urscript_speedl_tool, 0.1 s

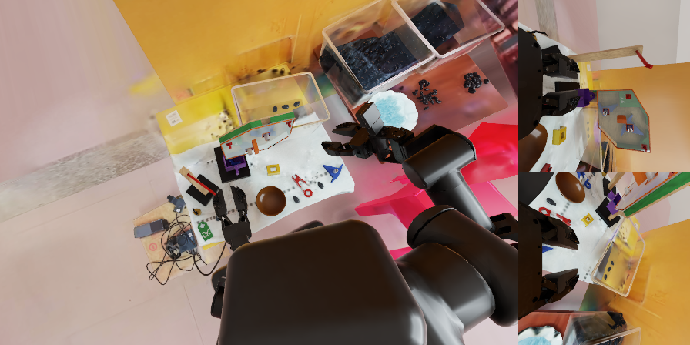R 241 762 335, -52 74 44, 65 1 76, 48. L -96 775 154, -28 11 95, 96 5 27, 27. Camera 900, 1 96 27, 100 -1 0

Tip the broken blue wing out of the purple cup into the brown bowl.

speedl(in_tool([0.006, 0.057, -0.026, -0.17, -0.08, 0.09]), a=5) # right
rq_move(104) # right
speedl(in_tool([-0.039, 0.044, 0.032, 0.00, 0.12, -0.01]), a=5) # left
rq_move(171) # left
